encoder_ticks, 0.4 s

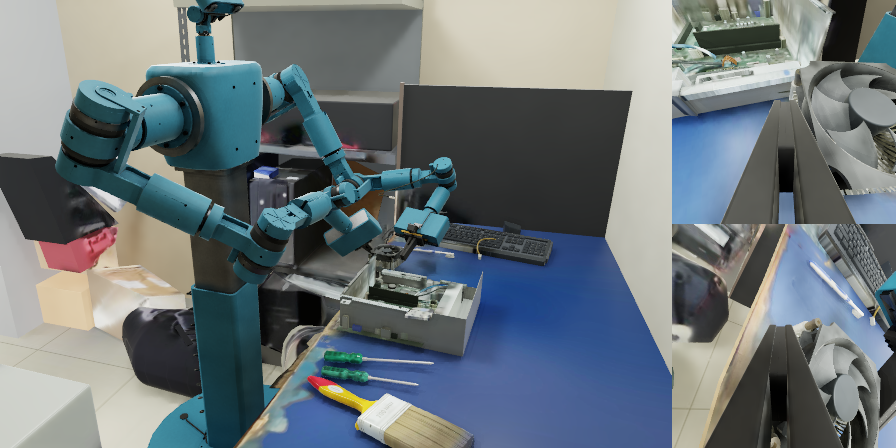R joints 149 -110 -4 64 -142 40 -19, 358 246 66, 28 69 -67, 78 24 57, 0. L joints -119 -90 90 -73 -61 111 87, 464 230 69, -26 -82 -52, -96 28 3, 0. Camera 753 -1146 671, -32 88 -34, 94 34 0
3746,792,2003,2780,436,2501,1828,0,695,1026,3073,1222,1354,3309,3041,0

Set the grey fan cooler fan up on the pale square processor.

3793,825,2085,2886,481,2588,1755,0,726,998,3029,976,1359,3367,2817,0
